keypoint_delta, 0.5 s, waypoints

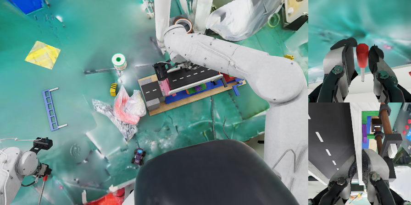R 137 862 356, 24 97 8, -31 0 95, 7. L -471 979 -89, -5 97 -22, 99 1 -17, 16. Camera 1044, 0 98 22, 100 0 0

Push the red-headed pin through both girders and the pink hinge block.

R500500500498500507502500493 L683398561463505520490502546
